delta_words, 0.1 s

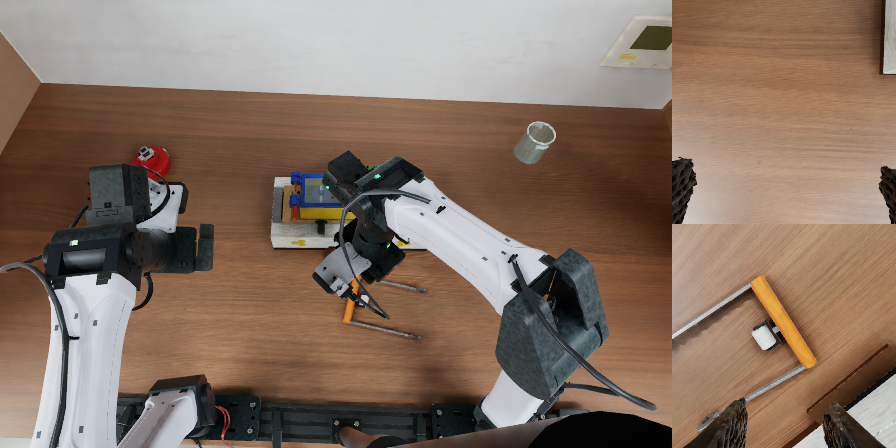R 60 705 267, -9 99 -10, -70 1 72, 36. L -235 632 276, 0 91 42, 100 0 -1, 89. Camera 836, 2 89 45, 100 -2 0

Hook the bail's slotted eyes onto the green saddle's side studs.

R left 11 down 29 near 17 tipnear 1 ccw 15 close 1 L right 0 tipaway 0
